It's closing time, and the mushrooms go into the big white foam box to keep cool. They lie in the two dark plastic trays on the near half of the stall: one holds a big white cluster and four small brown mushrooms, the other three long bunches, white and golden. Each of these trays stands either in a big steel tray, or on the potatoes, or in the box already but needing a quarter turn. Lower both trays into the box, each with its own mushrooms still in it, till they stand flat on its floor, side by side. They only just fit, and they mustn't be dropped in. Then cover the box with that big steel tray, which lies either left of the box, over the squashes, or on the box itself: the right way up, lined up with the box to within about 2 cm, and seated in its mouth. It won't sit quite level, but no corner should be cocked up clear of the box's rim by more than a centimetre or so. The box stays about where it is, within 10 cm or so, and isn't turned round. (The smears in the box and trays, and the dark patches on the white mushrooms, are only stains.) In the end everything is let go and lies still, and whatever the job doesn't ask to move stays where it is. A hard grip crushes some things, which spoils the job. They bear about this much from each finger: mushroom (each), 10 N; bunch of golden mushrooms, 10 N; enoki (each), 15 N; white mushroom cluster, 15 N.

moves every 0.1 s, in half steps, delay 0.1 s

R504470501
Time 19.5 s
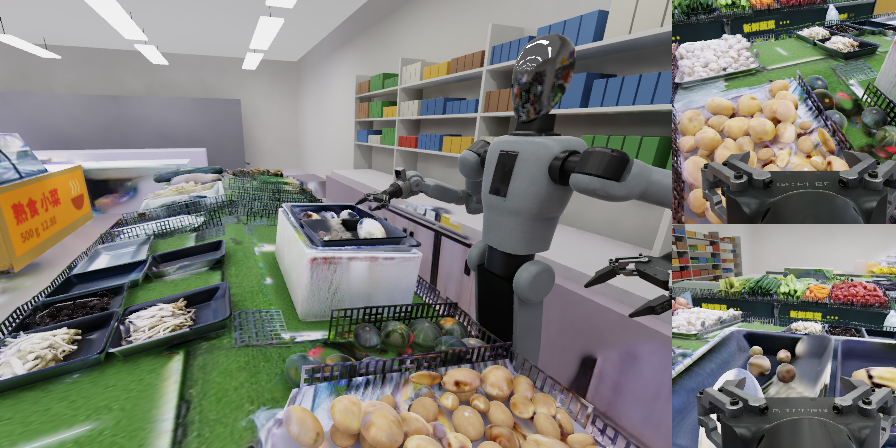C517 R527578561420527446443498582103e669586625 L621576381416555503504501600102e754548431

R508440503
R509410504e476470540
R509402504e477442561
R511414505
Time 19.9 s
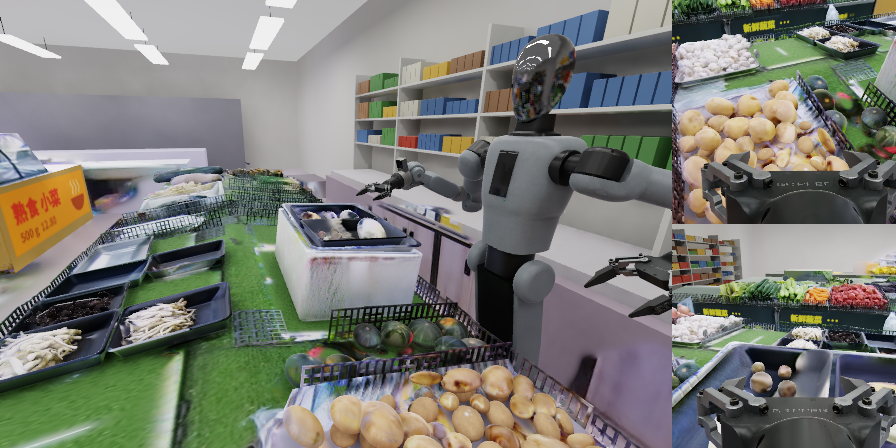C517 R529565562420527446444500583103e666583630 L621576381416555503504501600102e754548431

R509424504
R505458503e496444538
R502490501e502472516
hold
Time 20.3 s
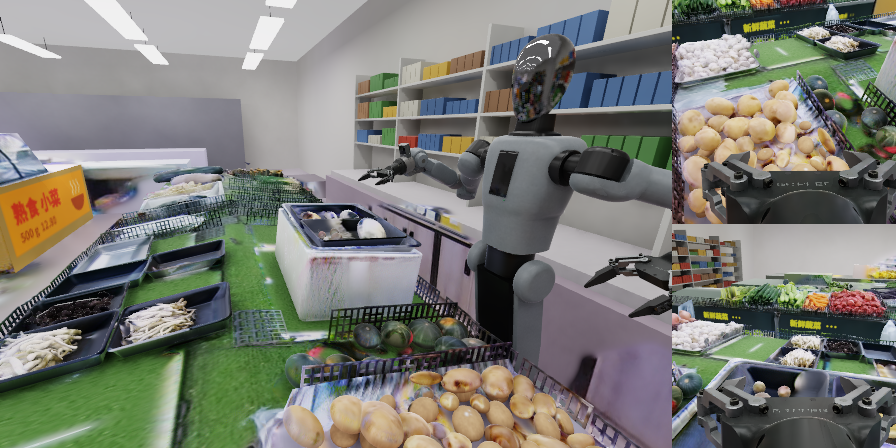C517 R530553562420527446443498582103e663572639 L621576381416555503504501600102e754548431

hold
hold
R496502502e499498502
R484506513503504502500e495496504
R465514532508510503500e487492508
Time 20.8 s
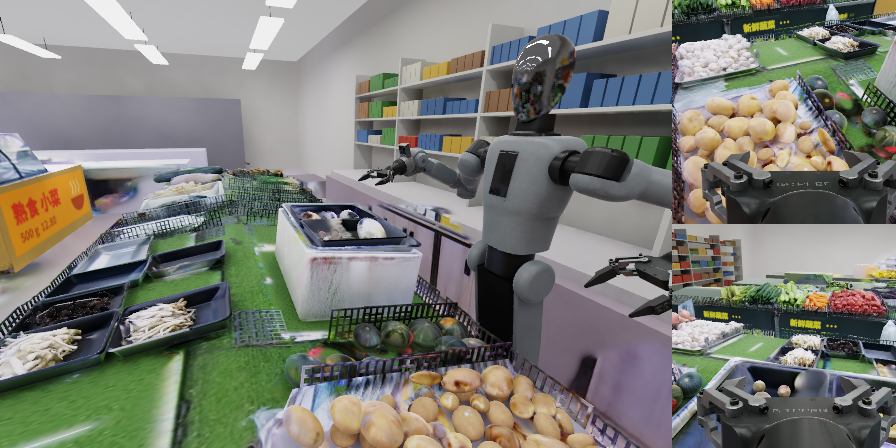C517 R530553563420527446444498583103e663571640 L621576381416555503504501600102e754548431

R445522548514514504500e478488515
R429528561517516507500e469484518
R419530573521518509500e465480520
R408536586526522512500e459474523
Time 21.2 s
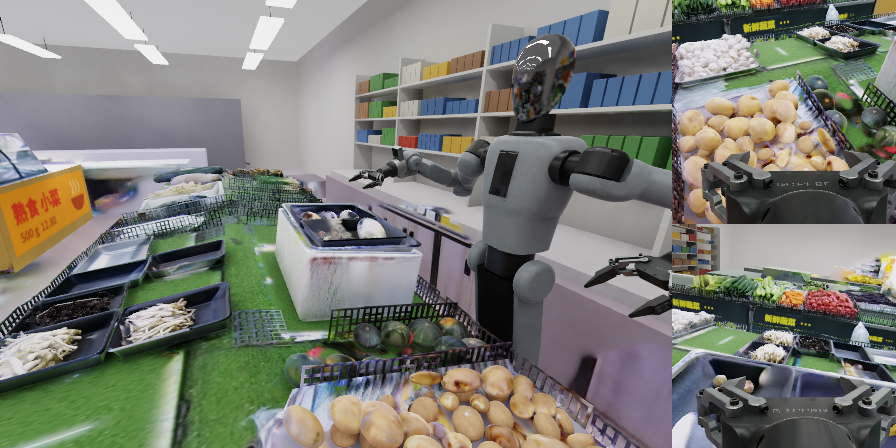C517 R517557573414528458453486587103e658568643 L621576381416555503504501600102e754548431

R403536594532524514500e453470524
R399538599536522514500e446464524
R397530602541522517500e441460524
R398524605546522521500e437454523
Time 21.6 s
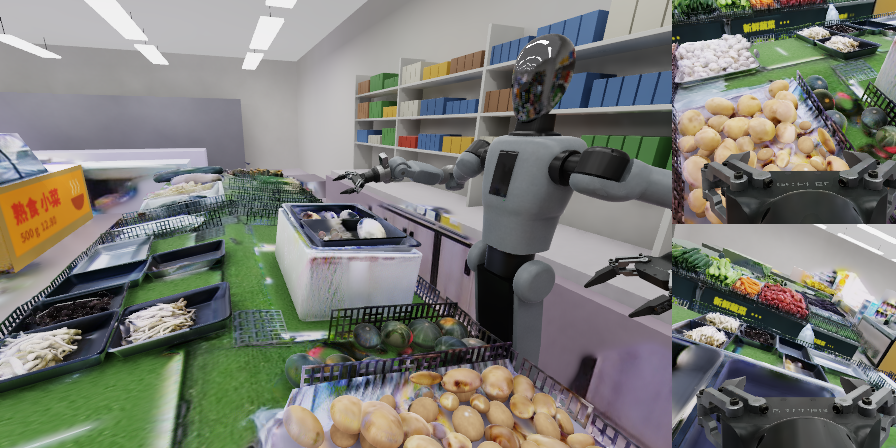C517 R497563593405524480471459587103e648561648 L621576381416555503504501600102e754548431

R403514597553516525500e434450521
R410504587559512527500e433446518
R417496572563508527500e431442514
R424486553567500529500e429436511
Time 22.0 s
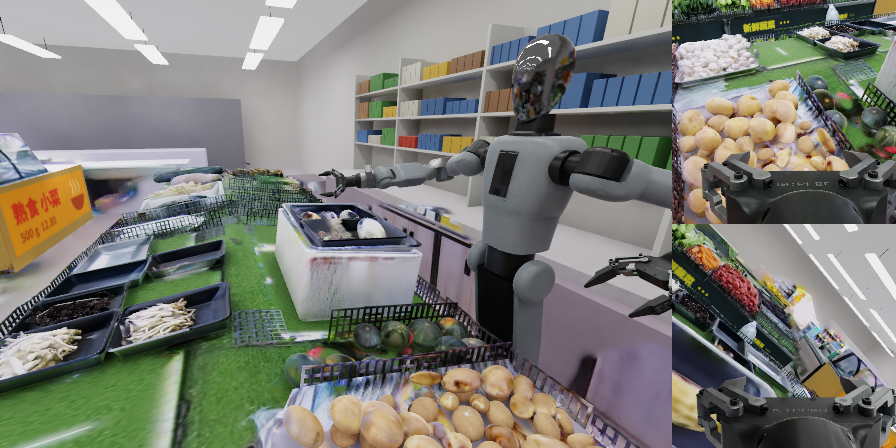C517 R478563611400507497493424564103e635551652 L621576381416555503504501600102e754548431

R433480533568492530500e429432506
R444482516571486530500e429430499
R456486495575478528500e430426494
R467496481576472526500e431424488
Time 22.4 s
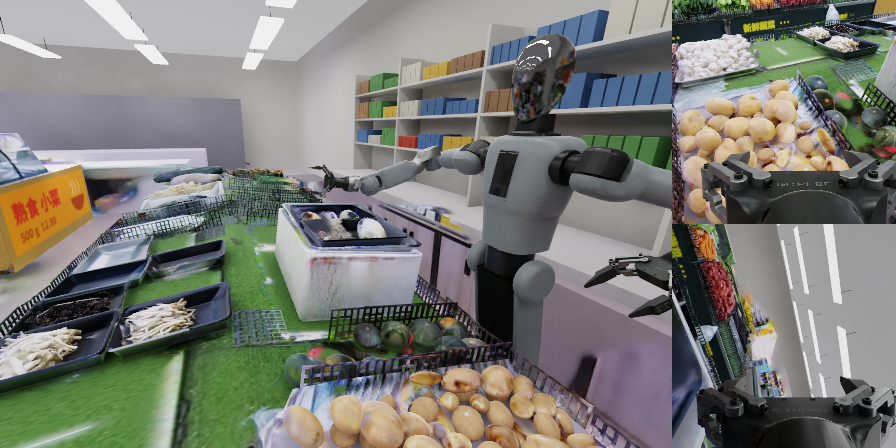C517 R465557614402486486511402519103e621537652 L621576381416555503504501600102e754548431

R481508474575466520500e434424483
R493530471574462510500e440430478
R505534484576458509500e444422473
R512534500573458502500e444422468
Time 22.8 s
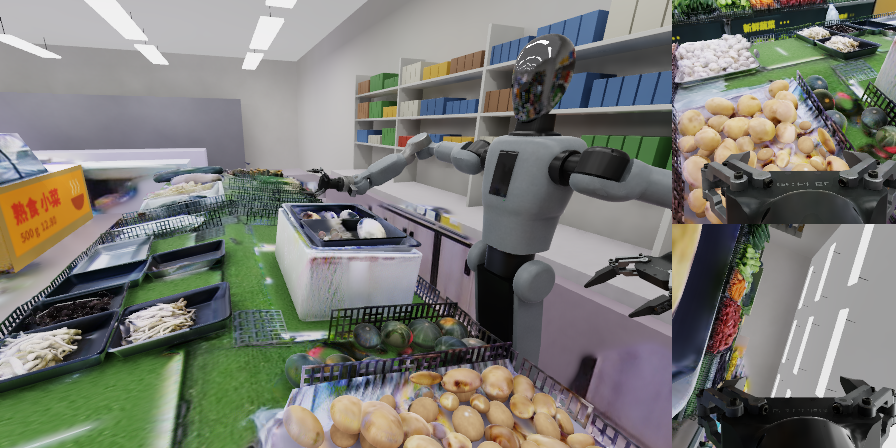C517 R464560606413489452527408472103e608522649 L621576381416555503504501600102e754548431

R522546517571460494500e451426465
R530546539567464489500e456430462
R531536559563468484500e460432459
R533524574560474482500e465436458
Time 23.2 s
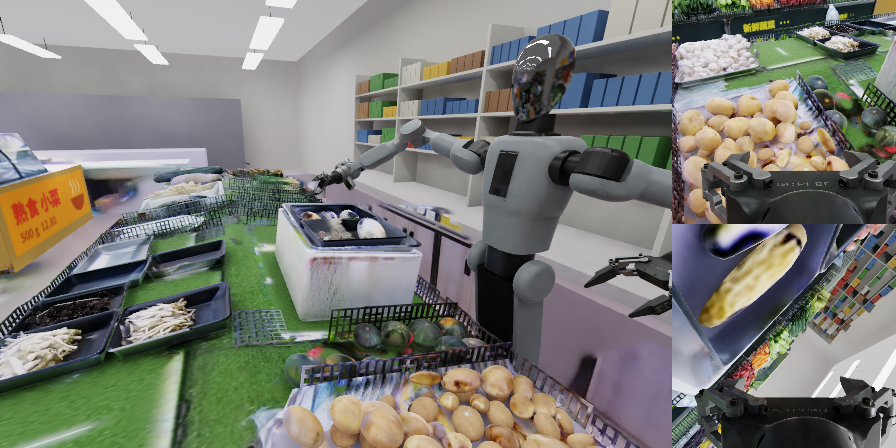C517 R470569609433523430537428441103e598507642 L621576381416555503504501600102e754548431

R532508586558480481500e471440460
R533496591552484479500e476446460
R528478592546490480500e477452461
R525472590544496481500e483456465
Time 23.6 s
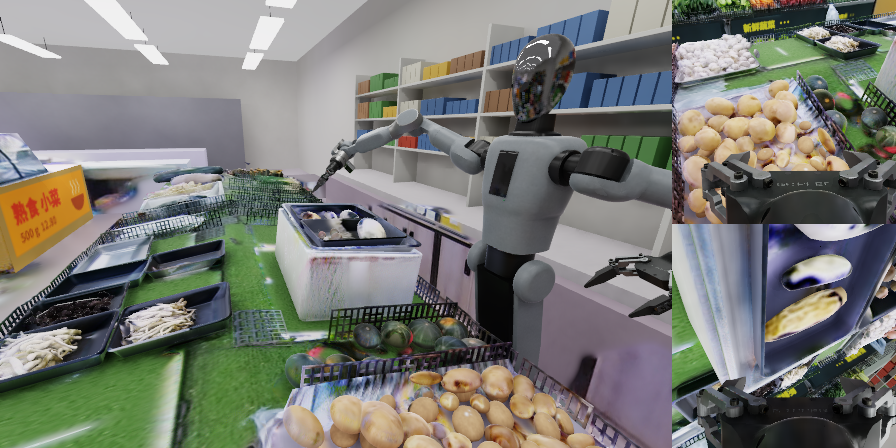C517 R478572625451559436538449423103e592495633 L621576381416555503504501600102e754548431

R522464579539498485500e488462468
R517460569531498489500e490468472
R514462555524500489500e491478477
R510472543517502492500e494484484
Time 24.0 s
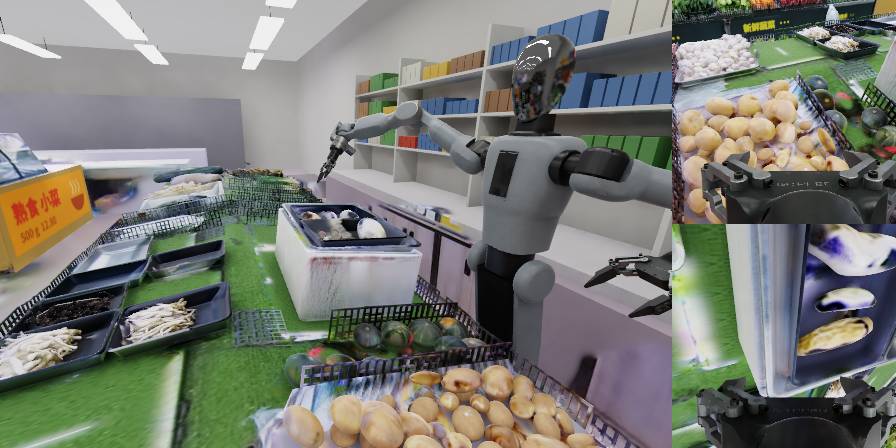C517 R483565639460578452535465413103e589488627 L621576381416555503504501600102e754548431

R504482524511502498500e499488490
R503496514e501494496
R502500504
hold
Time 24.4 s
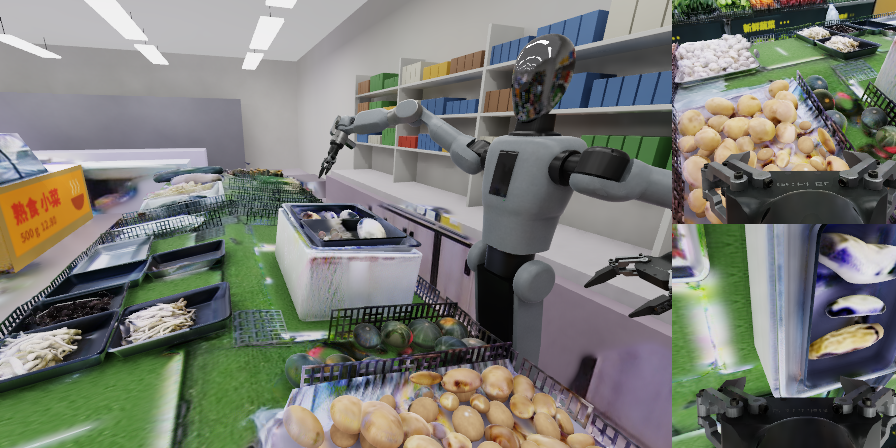C517 R484562644461582458533470410103e588486625 L621576381416555503504501600102e754548431

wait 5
L497500501e498500496
L486498500496506499500e494498484
L470496502491512499500e487494465
L456494502487516498500e478492450
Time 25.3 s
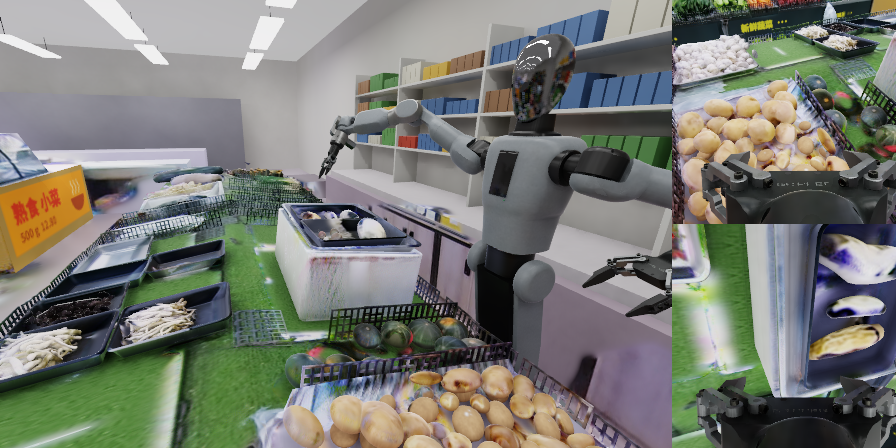C517 R484562644461582459533470410103e588486625 L619576381417555504507503600102e752548428

L443494506484520499500e468490439
L430492512478526500500e460486426
L418492516474532500500e448480416
L406488522472536499500e434476407
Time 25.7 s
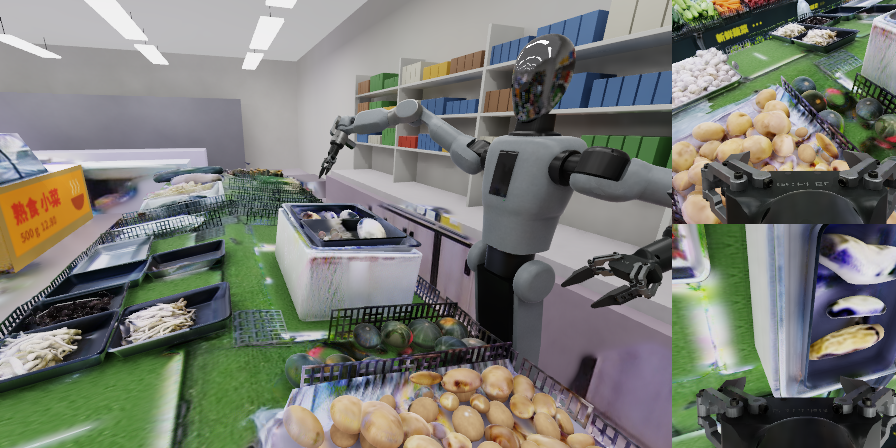C517 R484562644461582459533470410103e588486625 L606574383419557511524517596102e745545415

L398488531471538500500e421472405
L392488544468542501500e410468408
L389488556466546501500e396462410
L385486570463548502500e381458415
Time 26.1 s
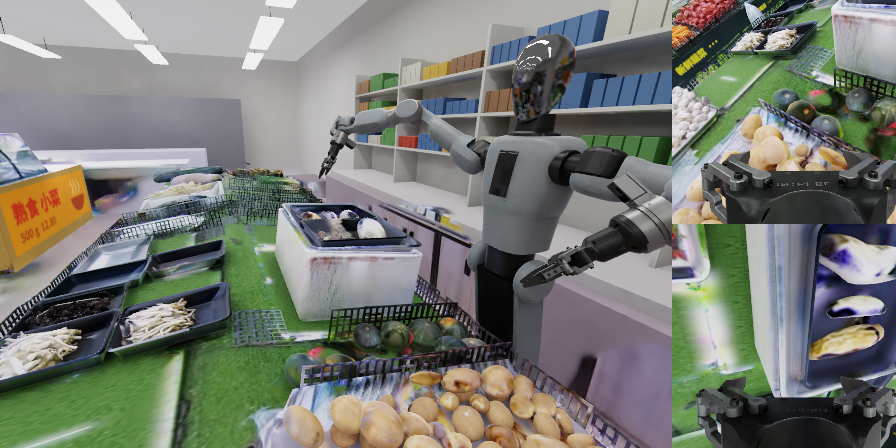C517 R484562644461582459533470410103e588486625 L584572390423561521550537578102e728538396

L385490585463550502500e370454425
L386492597462554504500e361448435
L392496606460556503500e352444449
L398500620460556503500e347444464
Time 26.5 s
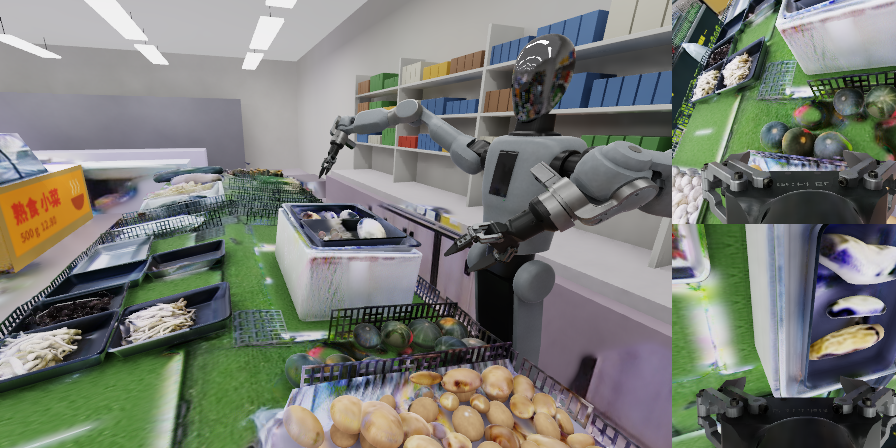C517 R484562644461582459533470410103e588486625 L560570409432567530573556540102e700528381

L408502629459558504500e345442482
L420506634461558505500e348442498
L432512637461558505500e351444515
L442518639461556505500e354444529
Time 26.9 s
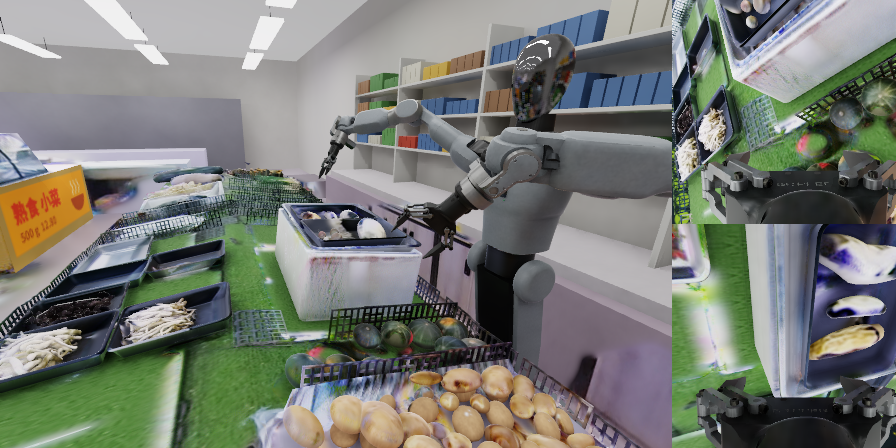C517 R484562644461582459533470410103e588486625 L541570436444574536577563489102e668517378

L454520640463556505500e362448543
L465522635465554506500e372452553
L474524624465550506500e383456562
L484526619468546505500e394460567
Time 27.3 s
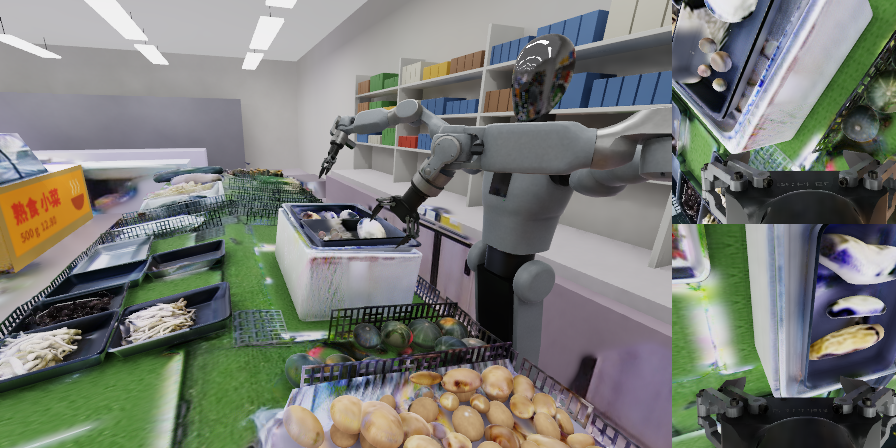C517 R484562644461582459533470410103e588486625 L532575465455582535560557443102e640506387

L491526609471544505500e407466568
L497526596473540504500e422472568
L500524581476534504500e434476564
L502522566479528503500e447480556
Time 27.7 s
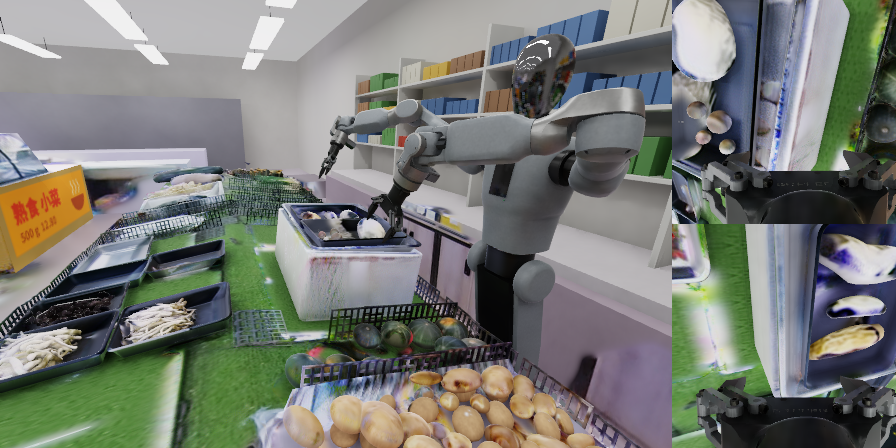C517 R484562644461582459533470410103e588486625 L531580488463588530536544417102e622499400

L502518552483522503500e460486546
L500512536489516502500e474490533
L500506519493508500500e484494521
L498502503e495498508
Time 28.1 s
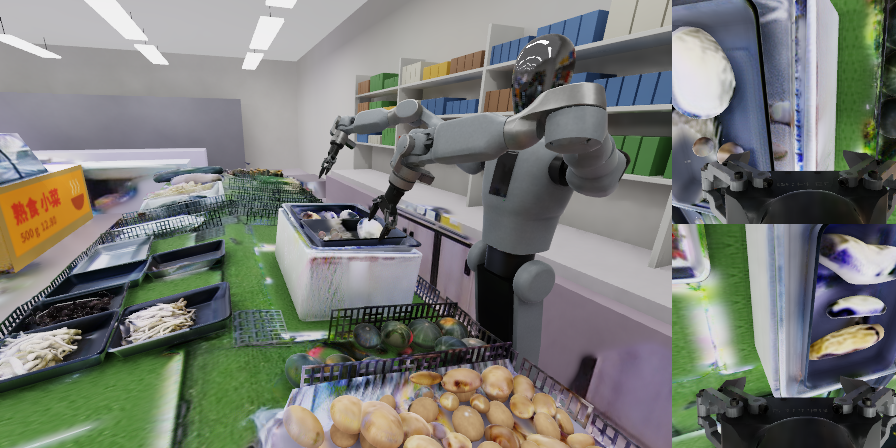C517 R484562644461582459533470410103e588486625 L531583498465590526522535409102e614497409

L498500499
hold
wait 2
R501510498500500500491 L498502499500500500491
R501522496500500500491 L498504499502500501491
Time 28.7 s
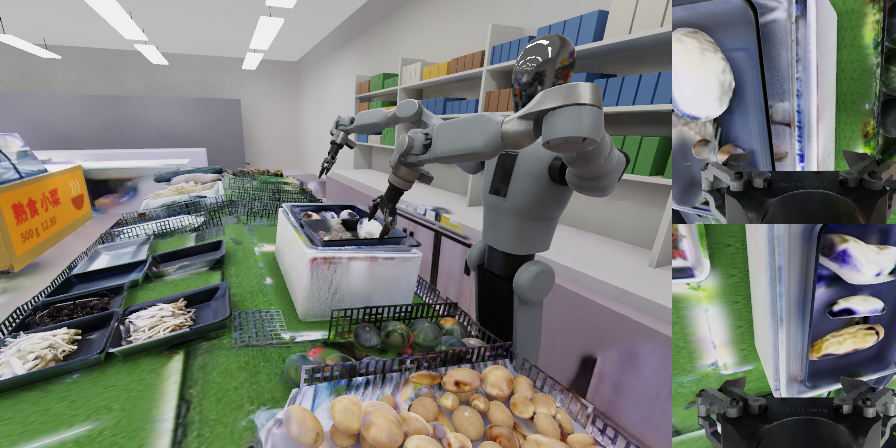C517 R484562644461582459533471410102e589486625 L531583498465590526522534409101e613497410

R501544491500500500476 L497510501502502501475
R503558488500500500480 L499516502503502499479
R505566484498500499468 L502520501501500498467
R504564483498500499478 L498518499500500500477
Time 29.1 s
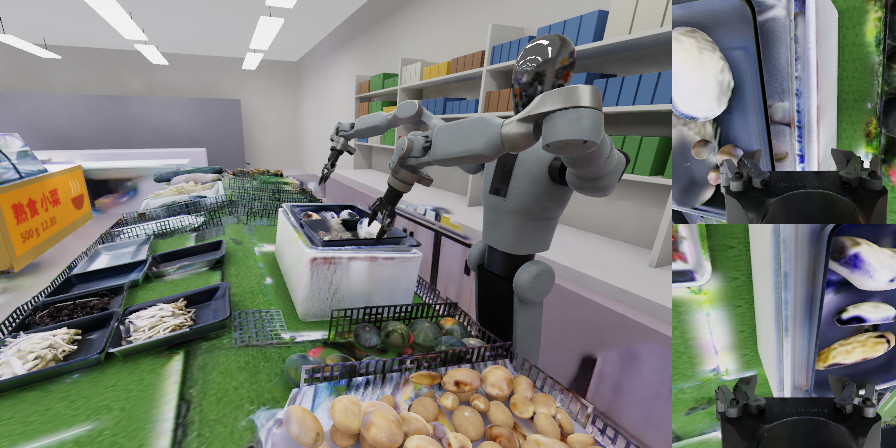C517 R484571643461583460533472410076e589487626 L530585498465590527521535409075e613498410

R505566484501500498469e492508497 L496518499502500501467
R505568484501500498478e491508496 L497518501503500499477
R507544490501500498487 L500512500503500499486
R505536489498500499489 L497520505500500500487
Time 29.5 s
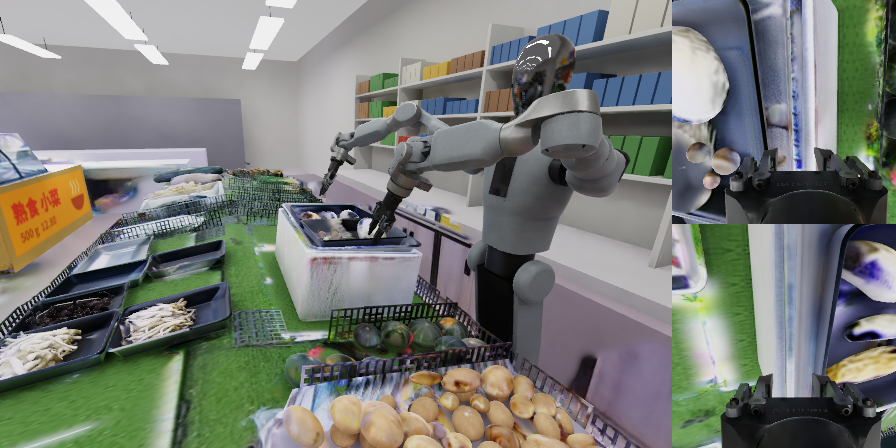C517 R485583640461583460533472410042e588489627 L530588498465590527521536409040e612500410

R500538488498500499491 L496528509500500500490
R506542487498500499494 L498532511501500498493
R505534489 L496524507
R504526491 L497520505
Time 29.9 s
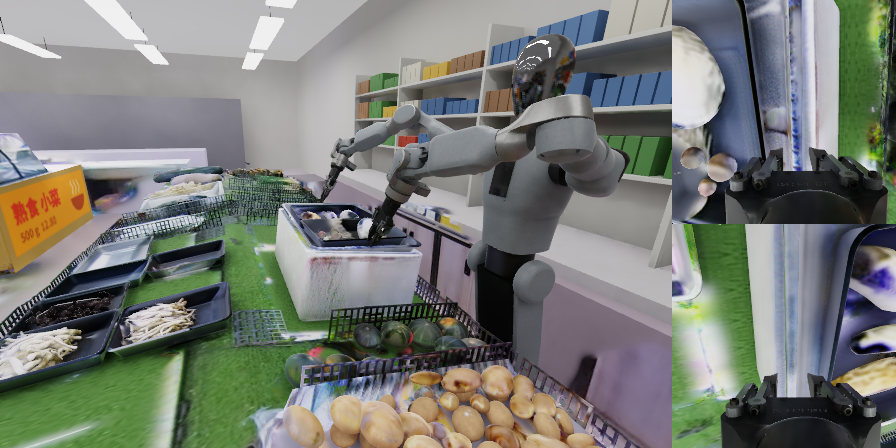C517 R485590638461583460533472410033e587491627 L529593499465590528520536409029e611502410

R500520493 L498518506
R502518494 L497516505
R502514494 L498514506
R502512497 L497512505
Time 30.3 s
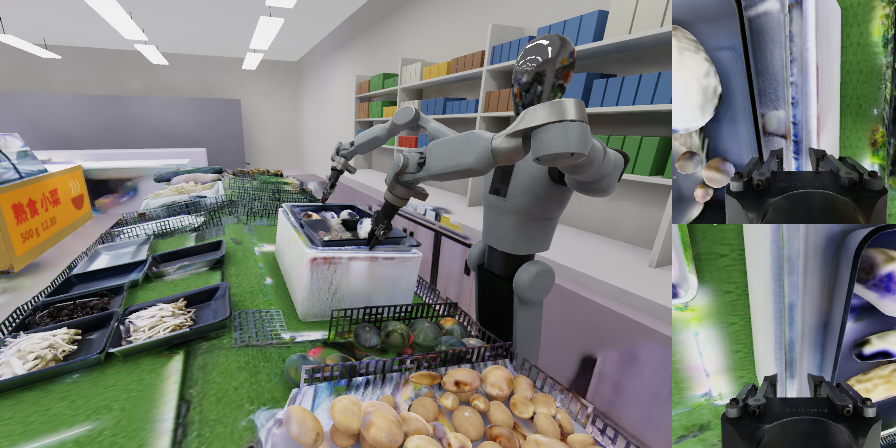C517 R485594637461583460533472410033e587492628 L529596500465590528521536409029e609503411

R502512497 L499514504
R502514497 L498512503
R501512496 L498512503
R499508497500500500467 L498508503502500501472
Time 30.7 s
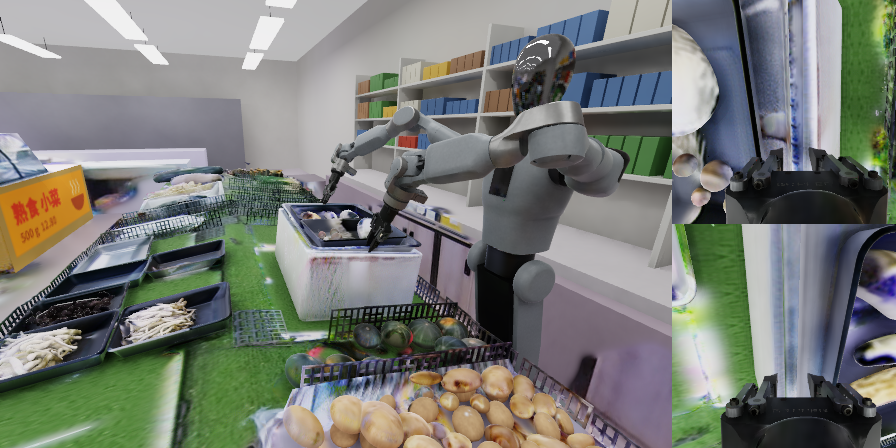C517 R485596636461583460533472410033e587492628 L528598501465590528521536409029e609504412

R501504498500500500467 L501504503502500501472
R501502498500500500479 L502502501500500500482
R500502500500500500489 L502502501500500500491
R500502500500500500489 L503502502500500500491
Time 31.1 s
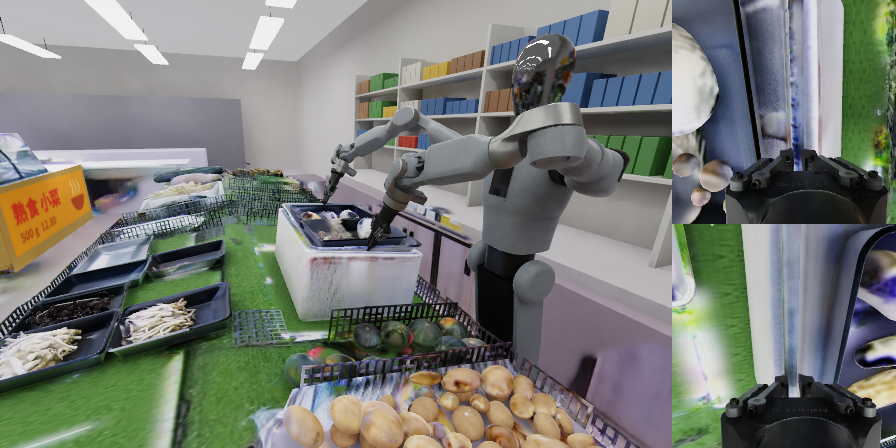C517 R485596636461583460533472410012e587493628 L528599501465589528521537409010e608505412

R500502500500500500489 L503502502500500500491
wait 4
R501494498 L503490499
R501488498499500502490 L503480499497500501491
R502474497495500504490 L506460499494500506491
